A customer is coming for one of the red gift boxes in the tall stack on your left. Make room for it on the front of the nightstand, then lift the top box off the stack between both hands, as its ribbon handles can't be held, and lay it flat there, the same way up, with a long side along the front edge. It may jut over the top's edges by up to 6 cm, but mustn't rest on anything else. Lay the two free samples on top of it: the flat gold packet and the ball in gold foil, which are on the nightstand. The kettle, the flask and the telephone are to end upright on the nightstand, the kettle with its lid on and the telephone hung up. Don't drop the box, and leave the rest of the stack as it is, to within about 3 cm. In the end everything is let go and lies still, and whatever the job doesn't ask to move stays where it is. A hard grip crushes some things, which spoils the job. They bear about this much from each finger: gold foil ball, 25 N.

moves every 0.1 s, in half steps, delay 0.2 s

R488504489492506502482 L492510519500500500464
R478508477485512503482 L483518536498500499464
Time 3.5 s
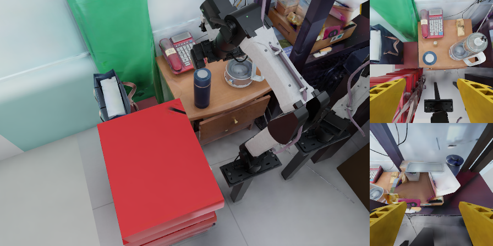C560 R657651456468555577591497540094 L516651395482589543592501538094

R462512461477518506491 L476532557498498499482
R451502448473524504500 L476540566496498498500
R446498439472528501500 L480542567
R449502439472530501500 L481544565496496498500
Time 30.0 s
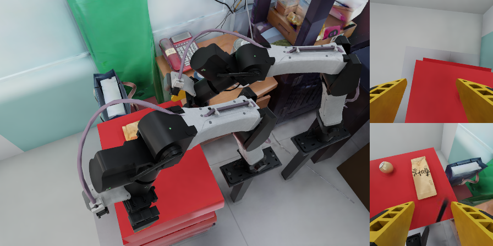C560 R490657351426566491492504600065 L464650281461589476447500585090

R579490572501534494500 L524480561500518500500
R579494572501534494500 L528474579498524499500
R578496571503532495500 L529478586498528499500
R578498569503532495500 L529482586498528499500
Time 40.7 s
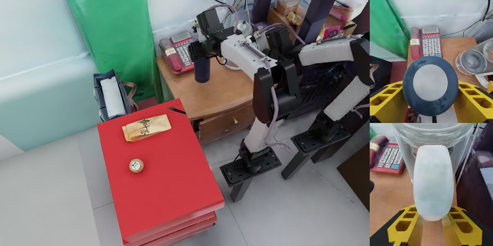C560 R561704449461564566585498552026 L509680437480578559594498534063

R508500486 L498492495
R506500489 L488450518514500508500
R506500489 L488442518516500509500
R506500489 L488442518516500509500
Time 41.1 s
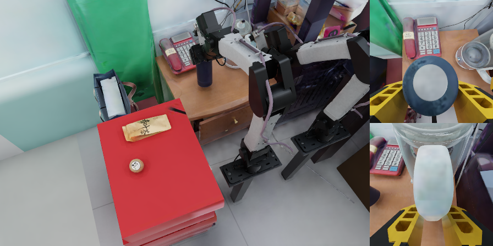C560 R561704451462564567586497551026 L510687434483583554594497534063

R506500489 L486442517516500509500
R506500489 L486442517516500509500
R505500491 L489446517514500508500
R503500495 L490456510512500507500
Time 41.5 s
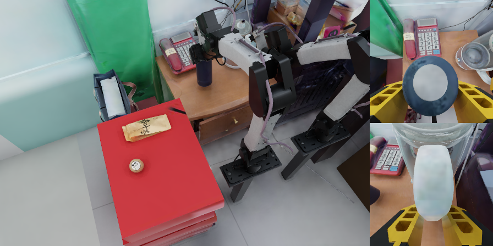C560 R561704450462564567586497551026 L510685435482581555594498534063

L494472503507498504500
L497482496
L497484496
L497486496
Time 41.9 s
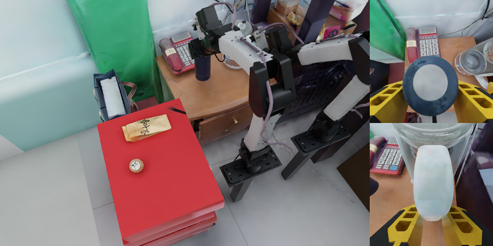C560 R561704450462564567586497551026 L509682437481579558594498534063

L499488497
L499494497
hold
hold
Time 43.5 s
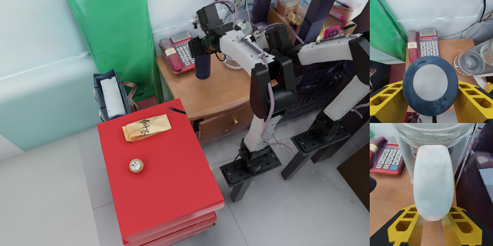C560 R562704450462564567586498551025 L509680437480578559594498534063

R501506557501514498500
R501506557501514498500
R500506559501514498500
R500506559501514498500
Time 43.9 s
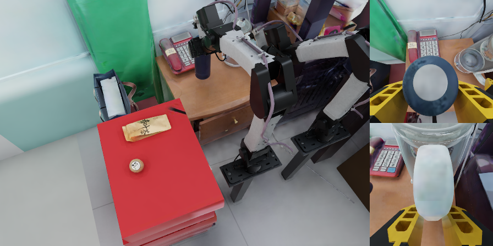C560 R561704454463564567586497550026 L509680437480578559594498534063

R502506560501516498500
R501506557501516498500
R504506548503514499500
R505508546503514499500
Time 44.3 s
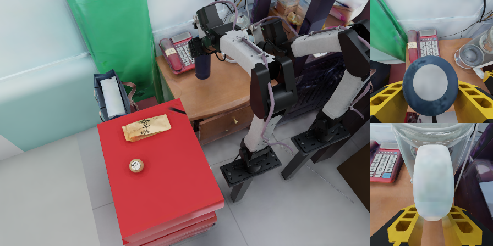C560 R559704460464565567587497549026 L509680437480578559594498534063

R506508544503514499500
R507508547502516501500
R507508542500514500500
R507508542500516500500
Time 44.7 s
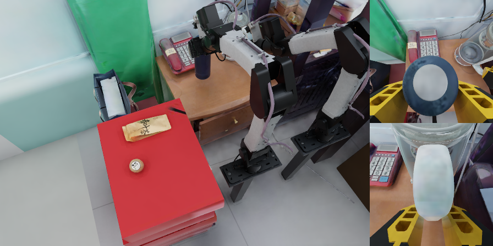C560 R559704463465564568588497548026 L509680437480578559594498534063

R507506542502516501500
R508508540502516501500
R508508536502514501500
R510508533502514501500
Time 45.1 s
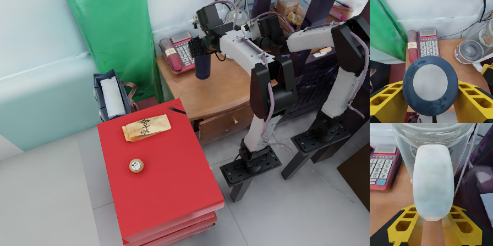C560 R558704465466565568588498547026 L509680437480578559594498534063

R509508530500514500500
R509508530500514500500
R509508530502514501500
R510508528502514501500
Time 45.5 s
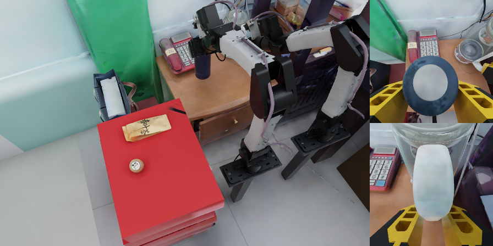C560 R558704466466565568588498546026 L509680437480578559594498534063

R511508522501512498500
R510508515501510498500
R512508511501508498500
R511508508501506498500
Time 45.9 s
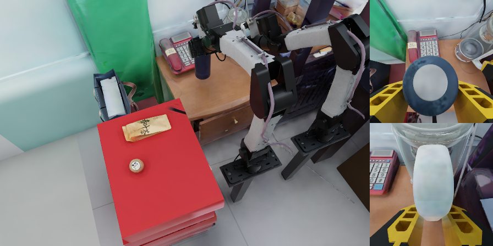C560 R558704469467564569590498544026 L509680437480578559594498534063

R510508507500506496500
R510508507500506496500
R502498508501502498539 L506494519504504502500
R495490509502500501539 L509486539505508503500
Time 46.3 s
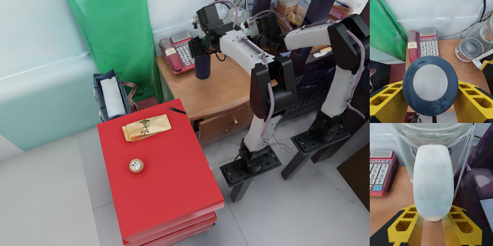C560 R558704469468564570590499543026 L509680437480578559594498534063

R487478507503498504521 L514476562509510505500
R476460503508494506500 L520474581511514506500
R482444488508494506500 L528482588510516503500
R488430471508494506500 L526488587508518502500
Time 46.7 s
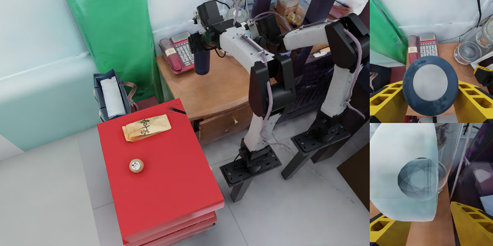C560 R560707470472567569591497541063 L510675444480575563595499531063

R494408452510492507500 L527488589510518503500
R495390441512490511500 L529488590512520504500
R492398426507486508500 L530492591512522502500
R485414417503482506500 L529496593511524501500
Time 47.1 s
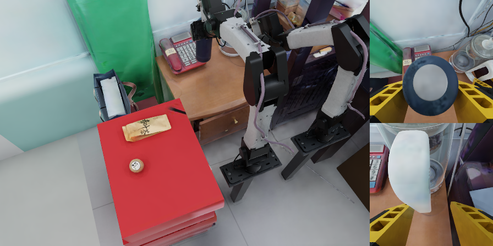C560 R563700465473567569592496540063 L512672456482571568597499526063

R480422414500476504500 L525502593511526501500
R478424413500474504500 L524508595512526502500
R477424413500470504500 L524516590510528503500
R473420411501468507500 L523522587508528502500
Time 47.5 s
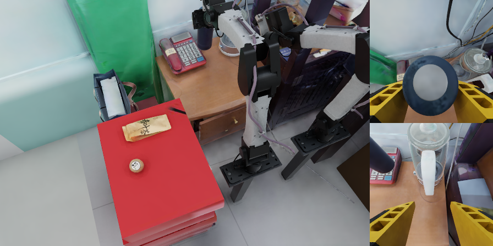C560 R565692454472571565590496544063 L514670470487566574598499518063

R476418410502466508500 L523532580504526502500
R475414412501464510500 L521540575502524501500
R472426437506470510500 L521550566497522501500
R466436466509476514500 L520558556495520502500
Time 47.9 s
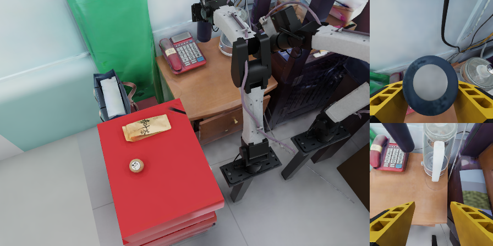C560 R567686440469576557585496552063 L514673482493564577600499510063

R467448480511480513500 L519564549491518500500
R471454482509482512500 L519566544488518501500
R473456483509484512500 L520560535488514501500
R473456483509484512500 L520554531491512500500
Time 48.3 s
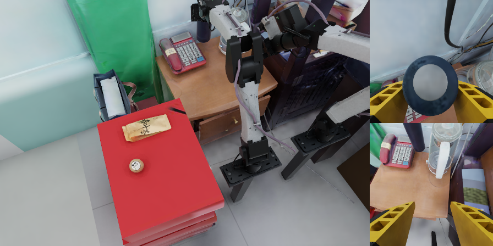C560 R566684438466575556584497555063 L513682489496568573600500505063

R478460486509488509500 L521552525491510500500
R483472493505492507500 L520550522491510500500
R490486497503496504500 L518544517493510501500
R497496501 L516542513493508501500
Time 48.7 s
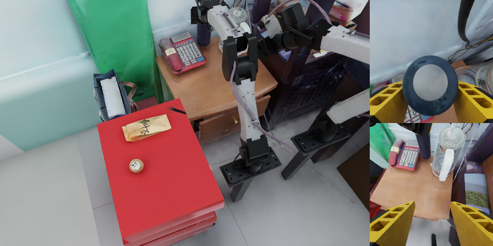C560 R563679436459572557580498560064 L514688491498572570600499503063

L516540509496508500500
L516538509496506500500
L516542509496506500500
L516550504494506499500
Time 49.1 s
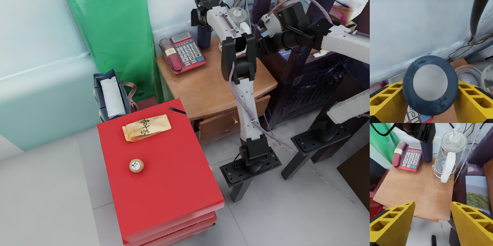C560 R563678436458571556580499561064 L514690492498573569600499503063

L516556504491506500500
L518560501489506499500
L518556501489506499500
L518554501489506499500
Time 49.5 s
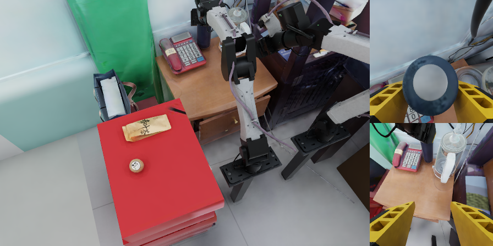C560 R563678436458571556580499561064 L514691492498572569600500503063

L518554501489506499500
L518554501489506499500
L517550502492506498500
L515542501492506498500
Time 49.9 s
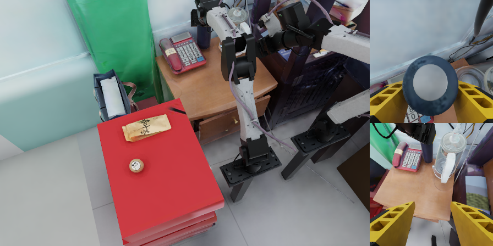C560 R563678436458571556580499561064 L514692492498573568600500503063

L513536498494506499500
L510536499494504499500
L510534499492504498500
L507534495492502498500
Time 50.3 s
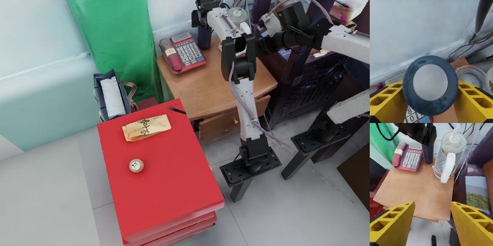C560 R563678436458571556580499561064 L515693493499573569600500501063

L507534495493502496500
R500502500500500500531 L507524495493502496519
R500502500500500500531 L506514494493502496519
R500502500500500500515 L503498490493502496512
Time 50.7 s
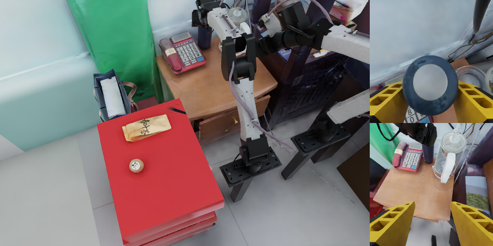C560 R563678436458571556580499561079 L515694493499573568600501501070

L496464491
L489428487508498502500
L487412482511498501500
L486394463511498501500
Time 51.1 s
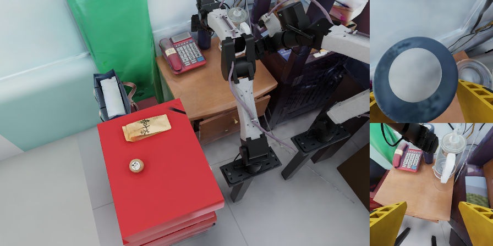C560 R563678436458571556580499561094 L517699491502578562600498499082

L484370446512498502500
L481356433515498501500
L476354426515496501500
L468372417511494501500
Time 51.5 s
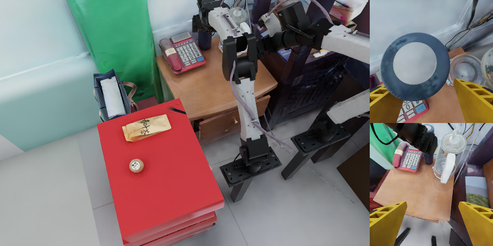C560 R563678436458571557580499561094 L518693485503580560600498498082

L465392413506492501500
L466406411504492502500
L467410410502492501500
L470410409503494499500
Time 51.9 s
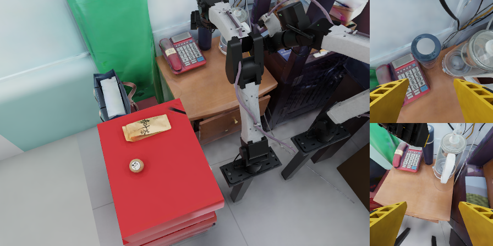C560 R563678436458571557580499561094 L516683472503581558600497500082

L472410408504494500500
L475414407504492500500
L480416405503492499500
L482420406503492499500
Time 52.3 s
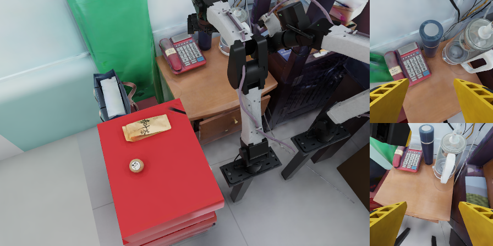C560 R563678436458571557580499561094 L513677459503584554600495502082

L480424405504492500500
L479430405504492500500
L475432403504490500500
L472434403507488499500
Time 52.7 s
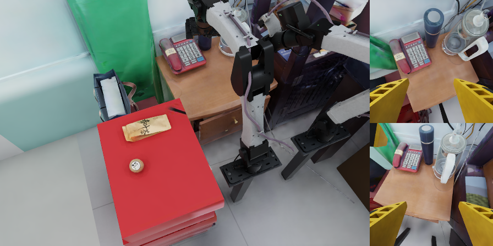C560 R563678436458571557580499561094 L512672445504587549600493505082

L470438404507488499500
L470440404507486499500
L471442407507486499500
L471446407509484500500
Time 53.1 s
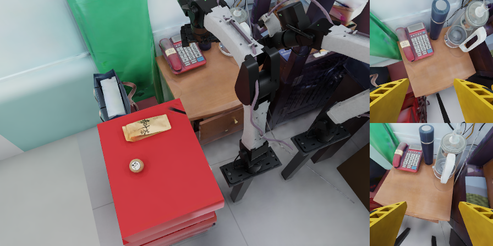C560 R563678436458571557580499561094 L507667431503588547599490512082

L469446406511484501500
L471448405511482501500
L472450408511482501500
L474452409512482499500
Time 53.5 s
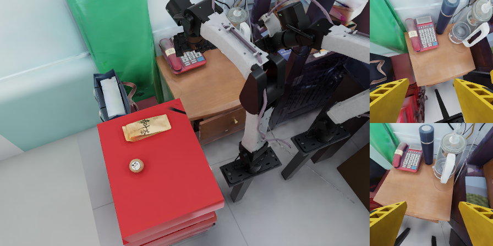C560 R563678436458571557580499561094 L501664417501588547597488520082

L475454407512480499500
L477454408512480502500
L479454409514480503500
R480494487496492503500 L483454409515478506500
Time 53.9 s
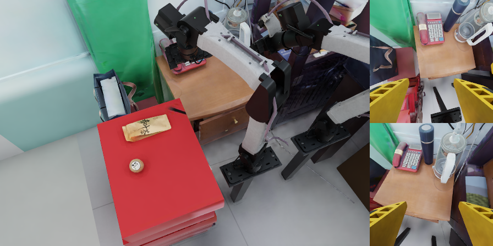C560 R563678436458571556580499561094 L496661403498588548594485531082

R460488476494484503500 L485456410515478506500
R438478462490476506500 L487458409515476506500
R423468457488470509500 L489458410515476506500
R417454456488468514500 L491458411514474508500
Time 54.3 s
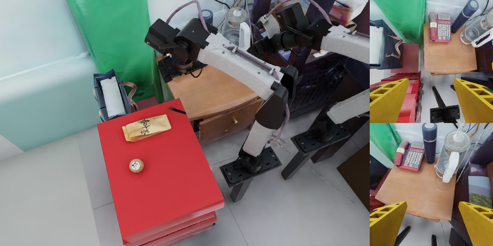C560 R560679432456573552576500565094 L490658389491585551589484542082

R416452453487468516500 L493458412516474509500
R417456448485466515500 L497460412515472510500
R418456445485466515500 L499460413515472510500
R419456443484466517500 L503460415515470510500
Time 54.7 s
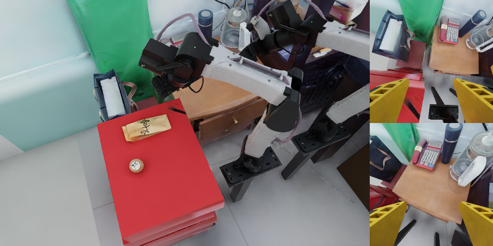C560 R548675425445574539564508576094 L486655374482583553581482556082

R420456441484466517500 L503462415514468512500
R422456438484466517500 L504464416514466512500
R423458436484466517500 L504464416514464512500
R424456434484466517500 L503466418514462512500
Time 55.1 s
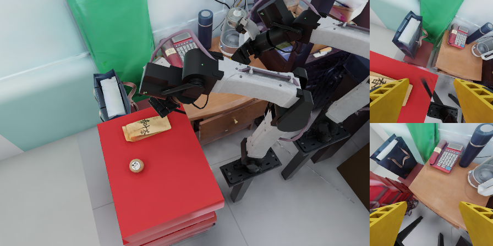C560 R537671416436573523550517585094 L483652359470580553570481569082

R424456434484466517500 L502468420514460512500
R425456432483464518500 L502468420512460511500
R427458433483464518500 L498468419512458511500
R425458432482464520500 L495470420513456509500
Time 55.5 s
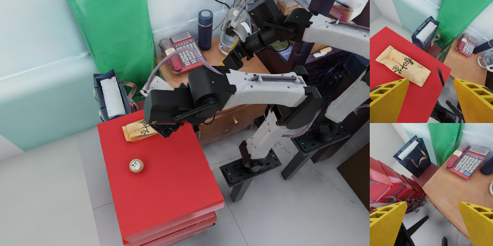C560 R526667407428569507534526591094 L482650343457576548554478582082

R422456433484462521500 L492472421513454509500
R421454435485460524500 L488476421515452506500
R421454435486460526500 L485480422516452504500
R425454432486458526500 L481486422520452501500
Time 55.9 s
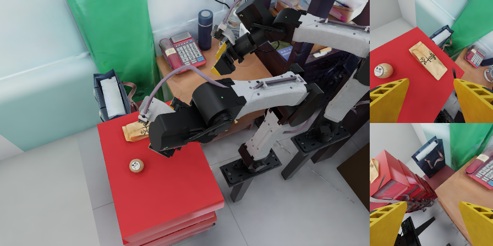C560 R515663397423563489516535592094 L479648329444573540535477591082

R427454429487458525500 L477490420521452500500
R429452430489456526500 L478492418522452498500
R429450430489456526500 L481492417521452500500
R430452433490454527500 L485488415520452501500
